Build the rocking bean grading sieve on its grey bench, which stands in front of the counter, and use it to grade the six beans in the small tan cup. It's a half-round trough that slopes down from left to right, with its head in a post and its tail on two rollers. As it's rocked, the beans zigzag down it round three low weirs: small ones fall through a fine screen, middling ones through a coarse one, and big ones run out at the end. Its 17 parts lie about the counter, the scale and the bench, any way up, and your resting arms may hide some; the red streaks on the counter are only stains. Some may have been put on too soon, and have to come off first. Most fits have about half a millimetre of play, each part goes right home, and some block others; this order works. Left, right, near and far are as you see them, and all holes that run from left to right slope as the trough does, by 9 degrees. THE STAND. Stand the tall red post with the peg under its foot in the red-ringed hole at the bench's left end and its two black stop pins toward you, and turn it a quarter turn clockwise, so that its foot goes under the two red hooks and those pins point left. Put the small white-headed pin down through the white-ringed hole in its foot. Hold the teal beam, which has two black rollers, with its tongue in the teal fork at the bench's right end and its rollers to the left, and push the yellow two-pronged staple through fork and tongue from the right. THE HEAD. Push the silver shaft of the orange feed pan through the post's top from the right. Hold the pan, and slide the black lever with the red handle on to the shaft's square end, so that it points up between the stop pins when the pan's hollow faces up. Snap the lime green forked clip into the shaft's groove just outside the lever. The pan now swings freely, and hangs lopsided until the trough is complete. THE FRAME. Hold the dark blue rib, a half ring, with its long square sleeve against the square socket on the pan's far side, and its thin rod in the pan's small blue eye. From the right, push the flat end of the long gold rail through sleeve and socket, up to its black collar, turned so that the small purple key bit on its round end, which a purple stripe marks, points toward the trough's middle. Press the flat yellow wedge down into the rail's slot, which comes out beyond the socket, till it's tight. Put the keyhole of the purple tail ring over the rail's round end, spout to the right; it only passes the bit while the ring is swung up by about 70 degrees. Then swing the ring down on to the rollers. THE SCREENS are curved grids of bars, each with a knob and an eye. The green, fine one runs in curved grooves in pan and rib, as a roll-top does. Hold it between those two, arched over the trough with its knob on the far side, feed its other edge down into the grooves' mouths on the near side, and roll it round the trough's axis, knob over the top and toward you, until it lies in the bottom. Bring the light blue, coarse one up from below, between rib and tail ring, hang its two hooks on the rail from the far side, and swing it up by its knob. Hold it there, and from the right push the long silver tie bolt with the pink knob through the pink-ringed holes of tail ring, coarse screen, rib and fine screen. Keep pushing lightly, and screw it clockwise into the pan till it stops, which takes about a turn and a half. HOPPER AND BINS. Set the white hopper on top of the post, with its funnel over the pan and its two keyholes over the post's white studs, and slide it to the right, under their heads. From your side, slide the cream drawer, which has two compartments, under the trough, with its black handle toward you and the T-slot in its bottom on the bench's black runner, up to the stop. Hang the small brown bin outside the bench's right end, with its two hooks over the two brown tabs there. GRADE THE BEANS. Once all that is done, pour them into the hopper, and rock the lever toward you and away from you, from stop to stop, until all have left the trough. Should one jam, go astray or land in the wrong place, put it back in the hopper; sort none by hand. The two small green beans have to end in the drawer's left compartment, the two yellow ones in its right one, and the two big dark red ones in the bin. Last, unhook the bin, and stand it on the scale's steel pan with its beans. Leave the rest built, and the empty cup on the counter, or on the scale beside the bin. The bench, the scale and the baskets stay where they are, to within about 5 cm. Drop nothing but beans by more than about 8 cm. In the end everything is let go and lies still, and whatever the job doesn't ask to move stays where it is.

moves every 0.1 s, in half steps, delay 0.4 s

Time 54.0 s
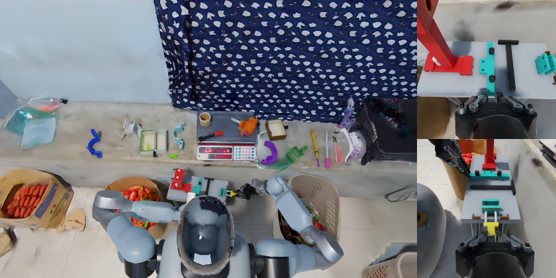C558 R537857381432573508513501599016e618774289 L484852370507589545599500485017e392761336

L531484499495498464490
L533484500495498464490e469498453
L530488497495498464490e473500455
L527490500495498464490
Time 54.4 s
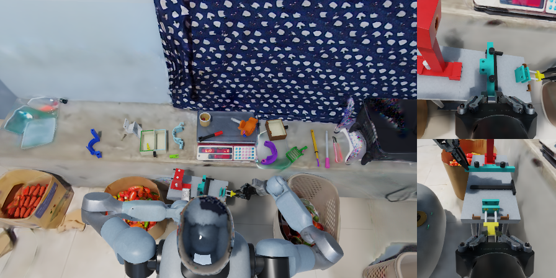C558 R537857381432573508513501599016e618774289 L492843369528586542596477484017e384755331

L527492500493498466490
L527492503495498467490
L527492503496498466490
L525494501495498464490
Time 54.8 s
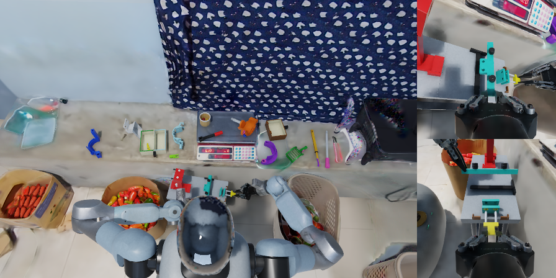C558 R537857381432573508513501599016e618774289 L501840368551577538586450486017e378754323

L524494500493498466490
L525494501495498467490
L528494502495500467490e510532481
L530496500493500466490e514538480
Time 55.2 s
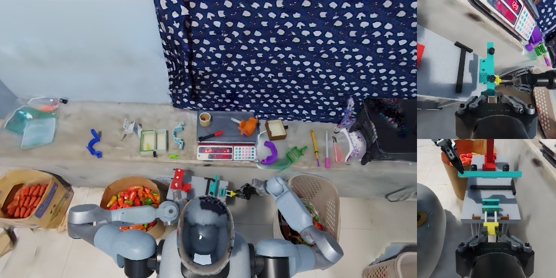C558 R537857381432573508513501599016e618774289 L509837366570562535569428489017e375754318

L528496502493498466490
L528498499495498467490
L528506499495498467490
L524516500493500468490
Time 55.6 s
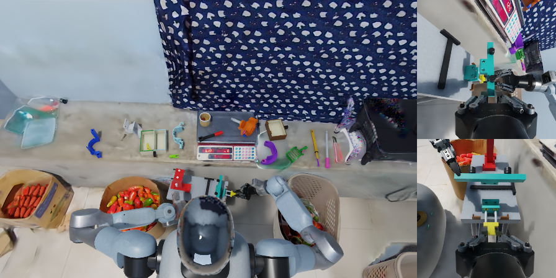C558 R537857381432573508513501599016e618774289 L516834365585543532547412493017e377759315

L513520502497500481490
L498524507
L497518505
L498518504
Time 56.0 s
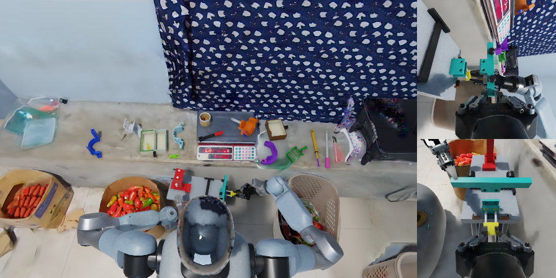C558 R537857381432573508513501599016e618774289 L524831364593521530523403497017e381767313

L499516501
L497516500
L499516499e508514491
L500514500501500499490e508514491
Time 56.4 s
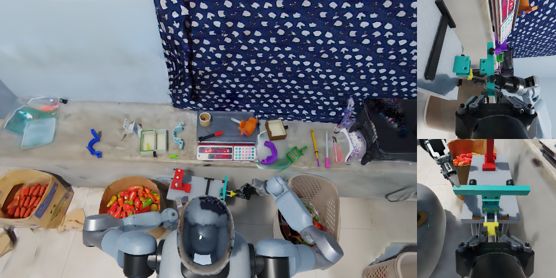C558 R537857381432573508513501599016e618774289 L524835364594516530517402499017e384771313

L500508503
L500504503
hold
hold
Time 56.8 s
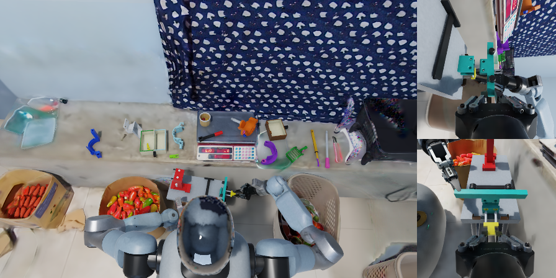C558 R537857381432573508513501599016e618774289 L524838364594516530517402498017e385772312

hold
hold
hold
hold
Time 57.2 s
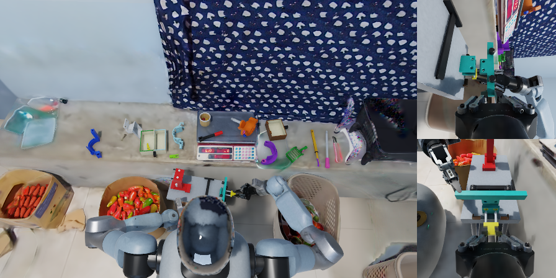C558 R537857381432573508513501599016e618774289 L524839364594515530517401498017e386773312

L497502503
L497506505499500499490
L498506504
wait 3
L499506499
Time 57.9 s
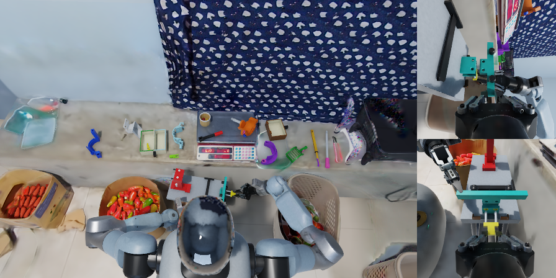C558 R537857381432573508513501599016e618774289 L524839365594515531516401498017e386773312

L497510497
L497510497
L497512497
L499514496
L499512496
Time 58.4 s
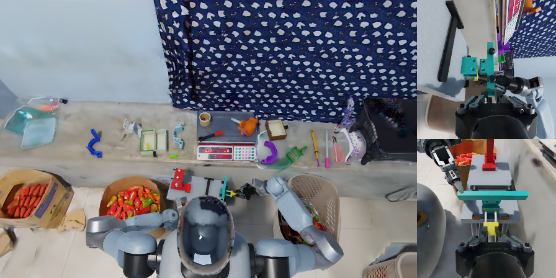C558 R537857381432573508513501599016e618774289 L524840365594515531516401498017e386774312

L500512497
L499514499
L497512497
L497514497
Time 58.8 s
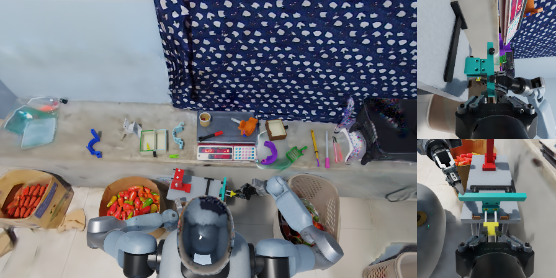C558 R537857381432573508513501599016e618774289 L523842365594515531516401498017e387775312

L497516497
L497514497
L499506496
hold
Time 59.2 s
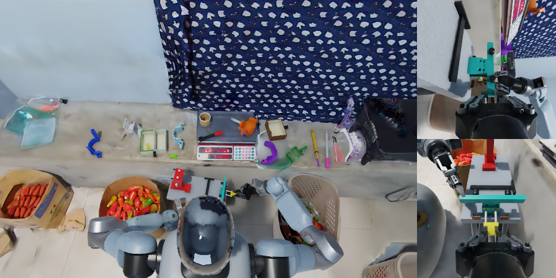C558 R537857381432573508513501599016e618774289 L523844365594514531516401498017e388775312

hold
hold
hold
hold
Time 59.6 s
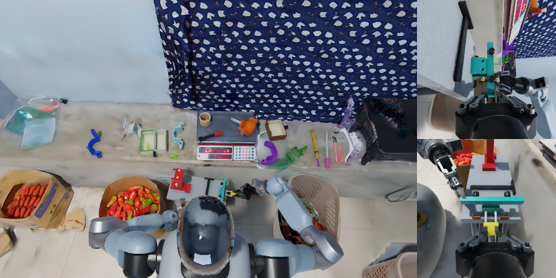C558 R537857381432573508513501599016e618774289 L523845365594515531516401498017e388776312

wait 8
R494498500
R490498501499502499490
R487498501
R483496502
R484496503
R484496503
R484496503
